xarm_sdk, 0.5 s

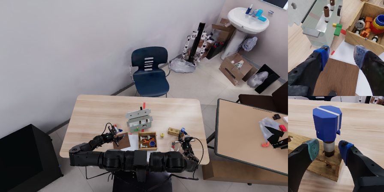R 310 -308 69, 98 14 -16, 14 -99 -1, 29. L 247 162 171, 49 -74 -46, -84 -55 -1, 36. Camera -161 -4 1321, 54 1 -84, 4 -100 1
right.set_servo_cartesian([310.5, -308.1, 69.1, -177.9, -80.7, 6.3])
right.set_gripper_position(269)
left.set_servo_cartesian([247.0, 162.3, 171.0, -178.9, -62.3, -57.8])
left.set_gripper_position(329)

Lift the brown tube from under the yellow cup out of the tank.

right.set_servo_cartesian([255.9, -285.3, 95.5, -181.9, -75.5, 11.3])
right.set_gripper_position(267)
left.set_servo_cartesian([247.1, 162.1, 171.3, -178.9, -62.3, -57.8])
left.set_gripper_position(325)
